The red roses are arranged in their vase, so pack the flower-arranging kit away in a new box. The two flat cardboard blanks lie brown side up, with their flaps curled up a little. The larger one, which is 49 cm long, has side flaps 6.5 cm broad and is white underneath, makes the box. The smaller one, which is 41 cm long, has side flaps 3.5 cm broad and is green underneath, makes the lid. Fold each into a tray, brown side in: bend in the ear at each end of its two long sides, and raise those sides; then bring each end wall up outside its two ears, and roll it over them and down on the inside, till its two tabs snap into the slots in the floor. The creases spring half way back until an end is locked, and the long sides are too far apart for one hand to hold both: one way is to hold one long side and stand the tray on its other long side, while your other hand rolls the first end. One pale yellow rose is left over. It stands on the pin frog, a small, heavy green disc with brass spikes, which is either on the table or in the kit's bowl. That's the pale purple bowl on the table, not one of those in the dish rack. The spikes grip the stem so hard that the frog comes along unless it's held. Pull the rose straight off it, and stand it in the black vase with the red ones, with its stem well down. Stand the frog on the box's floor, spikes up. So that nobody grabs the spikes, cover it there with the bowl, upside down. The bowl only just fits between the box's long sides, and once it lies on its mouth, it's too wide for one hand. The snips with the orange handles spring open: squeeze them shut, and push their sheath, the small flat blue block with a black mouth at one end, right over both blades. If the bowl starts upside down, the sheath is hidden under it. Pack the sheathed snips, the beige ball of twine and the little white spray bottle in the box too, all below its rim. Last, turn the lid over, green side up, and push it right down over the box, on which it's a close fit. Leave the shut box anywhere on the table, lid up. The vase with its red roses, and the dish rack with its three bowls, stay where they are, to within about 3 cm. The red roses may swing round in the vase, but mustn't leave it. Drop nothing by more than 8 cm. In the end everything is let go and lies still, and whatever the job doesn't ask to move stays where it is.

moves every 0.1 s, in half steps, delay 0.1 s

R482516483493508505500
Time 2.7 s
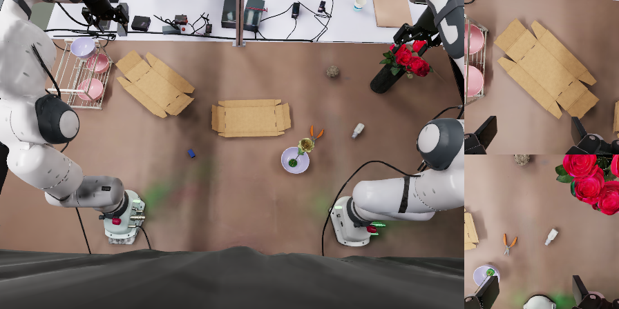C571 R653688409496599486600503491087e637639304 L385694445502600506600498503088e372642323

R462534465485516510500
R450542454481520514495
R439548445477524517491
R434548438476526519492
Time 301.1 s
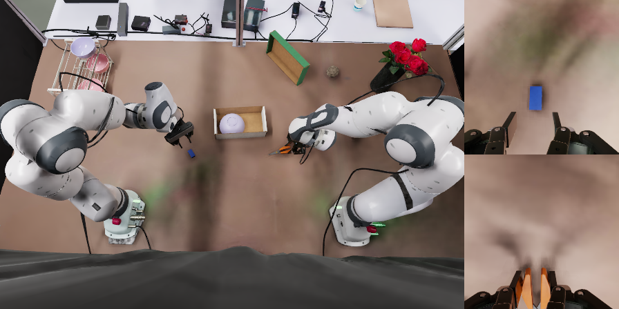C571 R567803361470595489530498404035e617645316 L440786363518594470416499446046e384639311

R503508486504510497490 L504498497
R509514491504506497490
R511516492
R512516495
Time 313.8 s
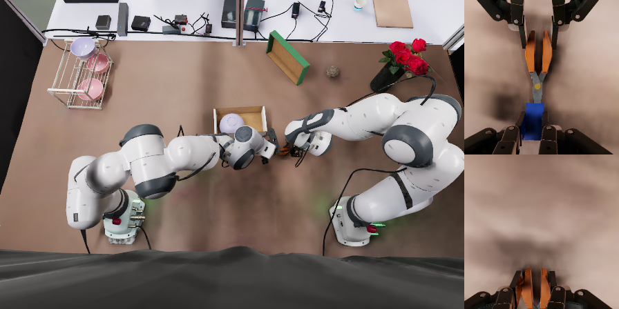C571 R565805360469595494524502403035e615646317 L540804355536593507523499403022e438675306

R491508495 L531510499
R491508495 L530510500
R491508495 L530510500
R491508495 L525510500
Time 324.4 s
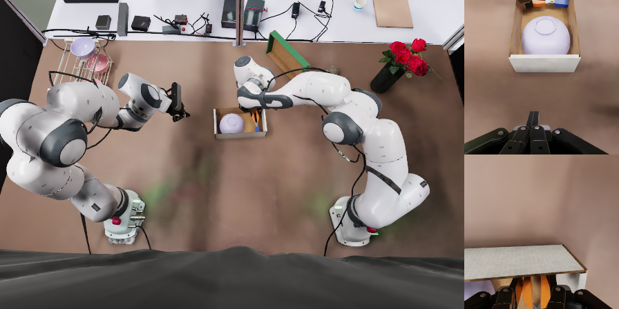C571 R527797408522596485597480511035e592681344 L443775396553585503504500400000e382640314

R507520499
R506514501
R503510502
R503506504504500497515
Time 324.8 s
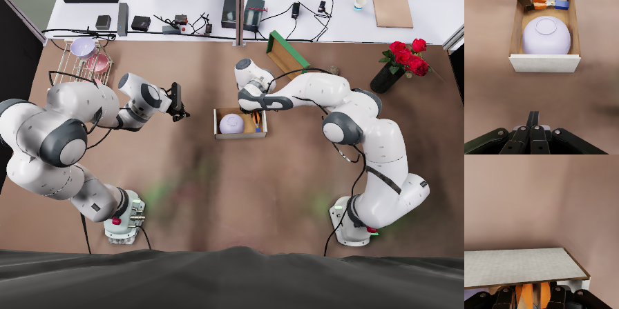C571 R528799408522596485597479511035e592681344 L443775396553585503504500400000e382640314

R503504504504500497515
R503504504504500497515
R503502504502500497509
R503502504
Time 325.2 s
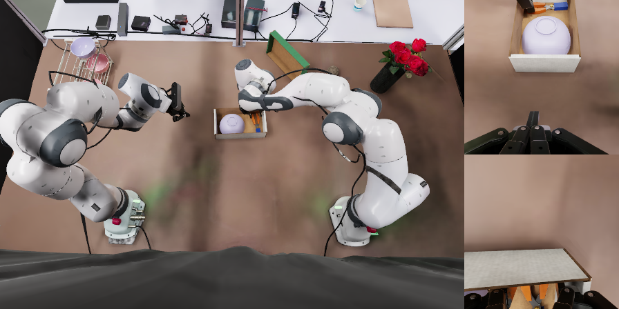C571 R528800408522596486597479511050e592681344 L443775396553585503504500400000e382640314

hold
hold
hold
hold
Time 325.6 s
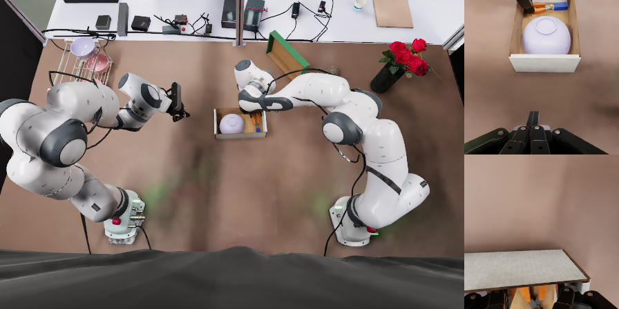C571 R528800408523596486597478511049e592681344 L443775396553585503504500400000e382640314

hold
hold
R495454504
R491408509
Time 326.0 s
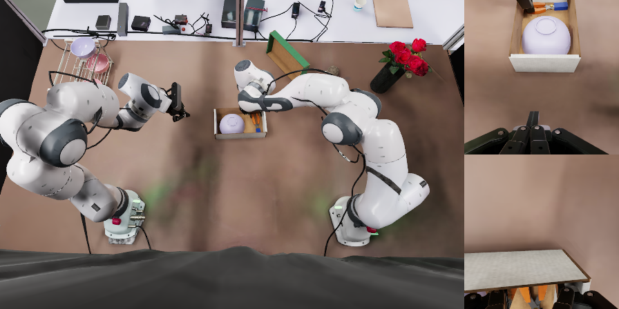C571 R528800408523596487597478511049e592681343 L443775396553585503504500400000e382640314

R504370509502500501500
R517348507
R555358504503500506500
R589376501502500508500
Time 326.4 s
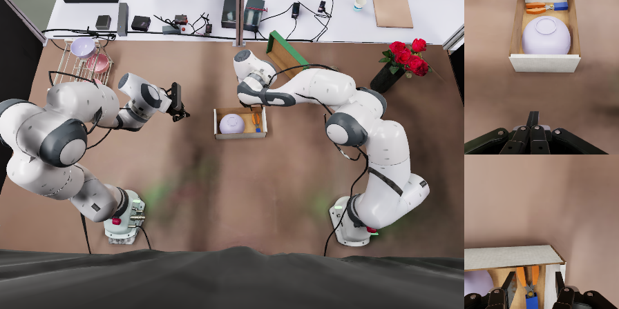C571 R529784411524596490597477509049e594675341 L443775396553585503504500400000e382640314

R608414499501500510507
R613442495500500512507
R602460493499500513506
R568480485498498512500
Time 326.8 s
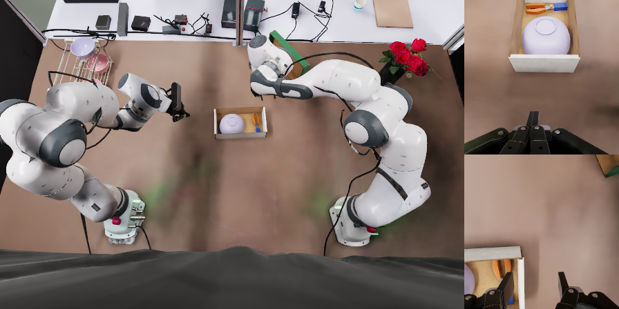C571 R543769416523597494597477507056e603663336 L443775396553585503504500400000e382640313

R561486489498498512500
R562488496500498512500
R574488503502500513500
R560488499500500512500
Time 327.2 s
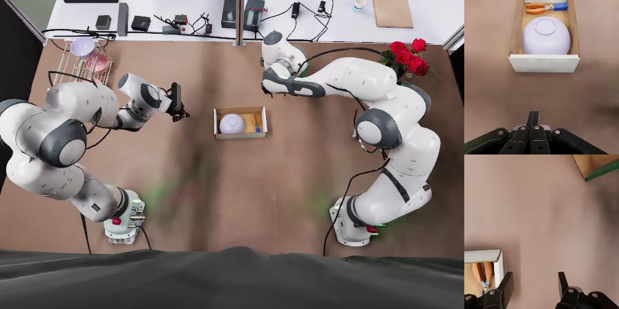C571 R554767418522598496597479506056e609657333 L443775396553585503504500400000e382640313

R565488502499500513505
R568490506499498513505
R576492513501498514505
R557494504501500514500
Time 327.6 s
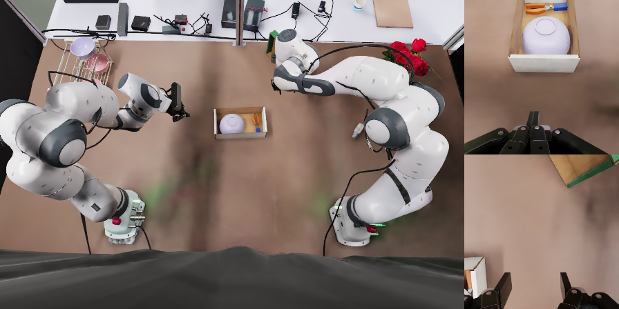C571 R565765422520598498598480505061e614654330 L443775396553585503504500400000e382640313

R560494504502500513500
R563492506502500513500
R574492512502498513500
R556492506502498513500
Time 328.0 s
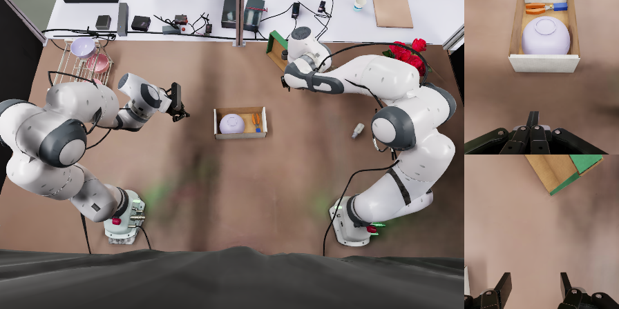C571 R576765426518598501598482504061e618652329 L443775396553585503504500400000e382640313

R560494508502500513506
R560494511504500514506
R571494517504500514505
R554494510502498513500
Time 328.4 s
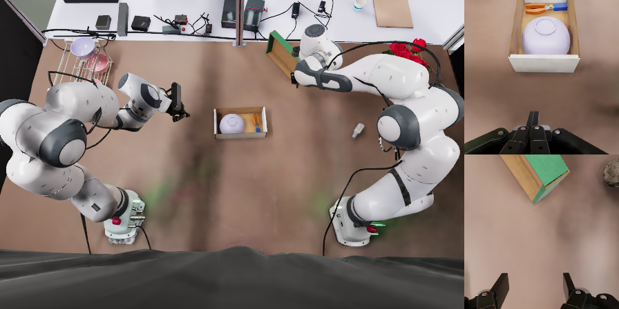C571 R587765430516599503599484503067e621650328 L443775396553585503504500400000e382640313

R556498515502498513500
R557500521504498514500
R564504529506500515500
R548504520504500514500
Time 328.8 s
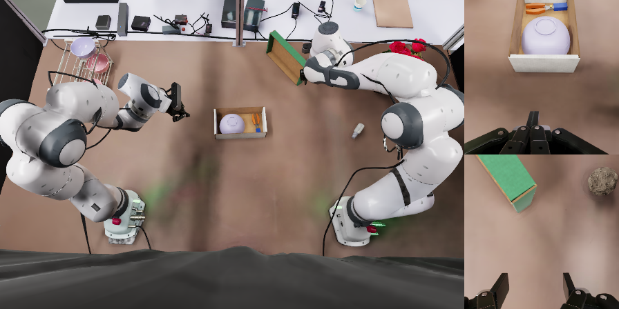C571 R597765435514599505599485502067e624650328 L443775396553585503504500400000e382640313

R550508526504500514505
R548514534504500514505
R555520545506500515505
R539520536505498512500
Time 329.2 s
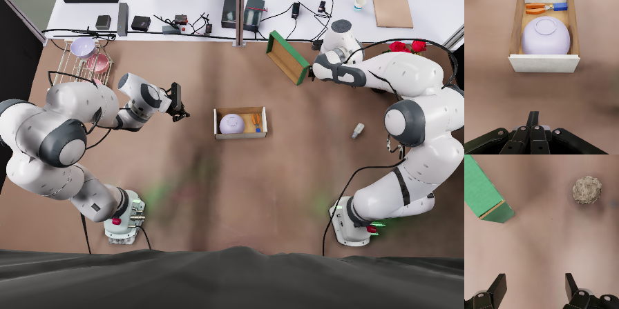C571 R607765440512599508599488501072e627650329 L443775396553585503504500400000e382640313

R541528546505498512500
R538530555505498512500
R544534568504500514500
R531528559504500514500
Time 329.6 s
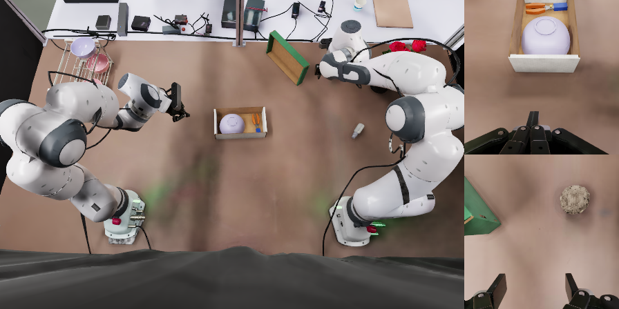C571 R615768445511599511599489500072e629652332 L443775396553585503504500400000e382640313

R534530567504500514506
R533534571505500512506
R539536582507500513505
R529530567505500512500
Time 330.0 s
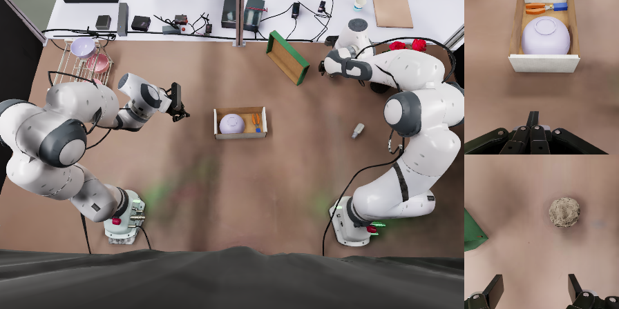C571 R622772452509599513600491499078e632656337 L443775396553585503504500400000e382640313

R532534570507500513500
R534534574507498513500
R538534579507498513500
R533530569507500513500
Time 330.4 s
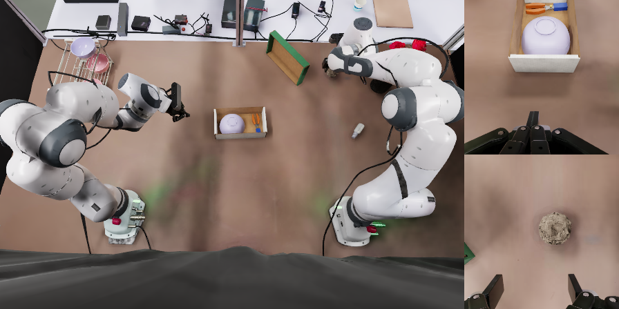C571 R629776460507599515600493499078e634661342 L443775396553585503504500400000e382640313

R528528564507500513505
R522526558505500512505
R518522554505498512505
R514518549505498512500
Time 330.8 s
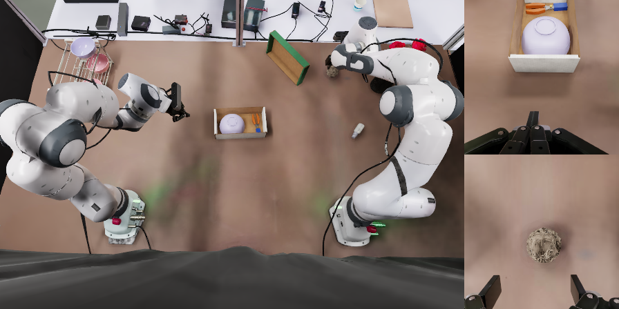C571 R634780467506598517600494498083e637667347 L443775396553585503504500400000e382640313

R511516543505498512500
R509514537503498511500
R506512533503498511500
R505512532503500511500
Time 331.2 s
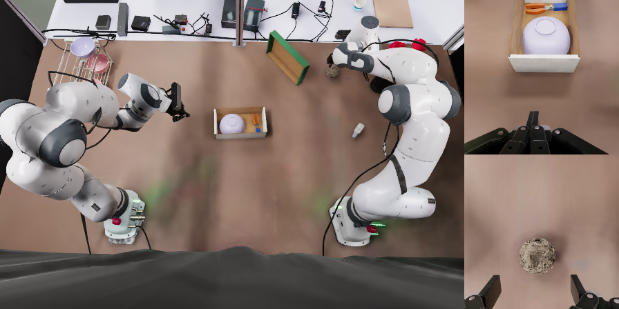C571 R637782471505598518600495498083e638670350 L443775396553585503504500400000e382640313

R504512530503500511500
R504512530503498511500
R500510525503498511500
R497506521503498511500
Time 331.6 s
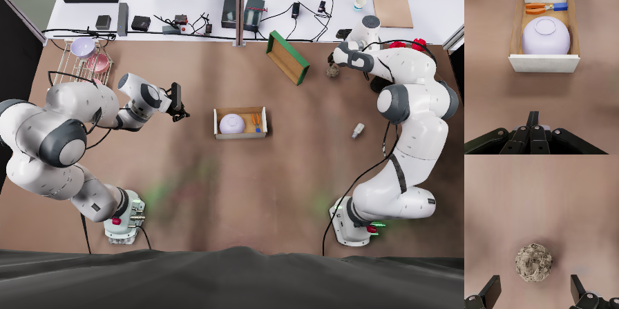C571 R639783474505598519600495497083e638672351 L443775396553585503504500400000e382640313

R495504518503498511500
R494504515503498511500
R492504514501498510500
R492504514501498510500
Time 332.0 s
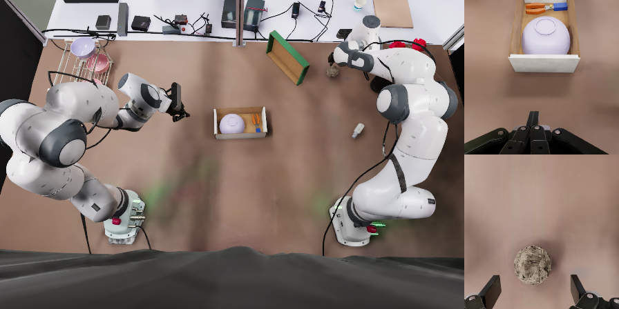C571 R639783474504598519600496497083e639673352 L443775396553585503504500400000e382640313

R495504513502498508500
R497504510502500505500
R497502505
hold
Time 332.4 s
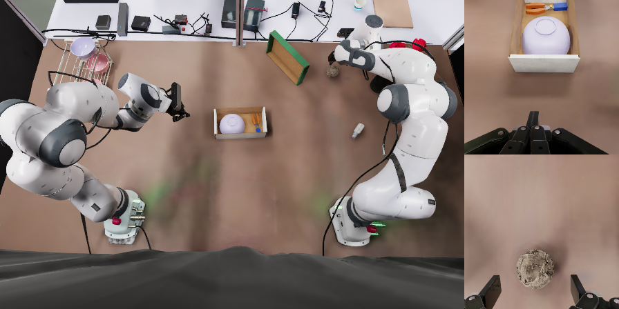C571 R639784476501598520600499498083e640674352 L443775396553585503504500400000e382640313

R496498500
hold
hold
hold
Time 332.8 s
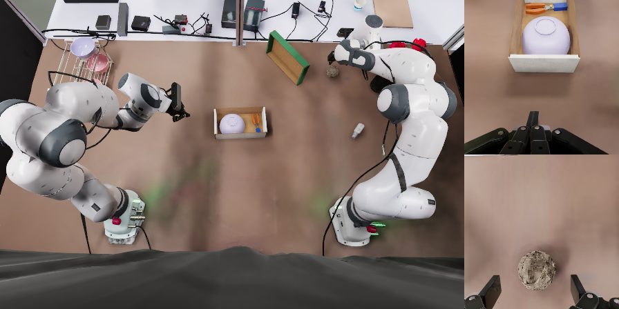C571 R638784476500598520600500498083e640675353 L443775396553585503504500400000e382640313

hold
R498528495
R498558492
R496564491
R498574492
R500570496
R500566500
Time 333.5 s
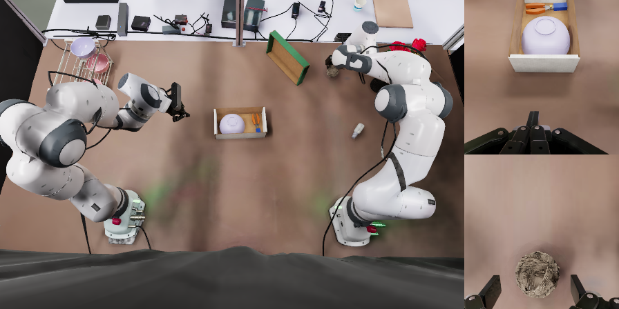C571 R638793476499598520600501498083e640678355 L443775396553585503504500400000e382640313

R503564504
R505544507
R507526508
R507510508500500496460
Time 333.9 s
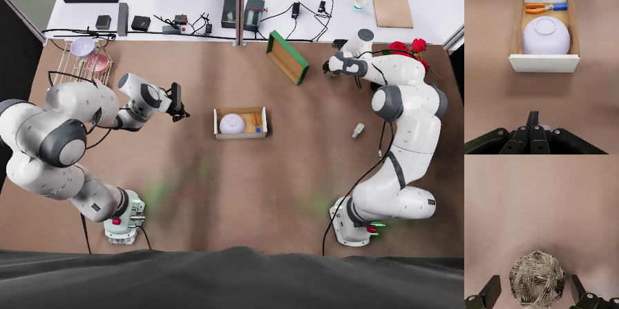C571 R637801475499598520600502498083e640683357 L443775396553585503504500400000e382640313

R506500506500500496460
R506498506500500496460
R505500503500500496460
R505502498500500496460
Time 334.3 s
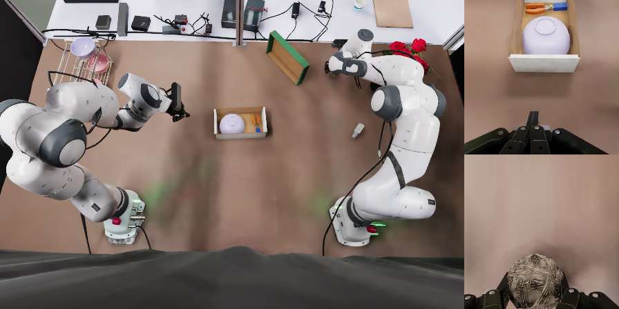C571 R637802476499598521600502498057e640684357 L443775396553585503504500400000e382640313

R505504498500500496460
R503502499500500496460
hold
hold
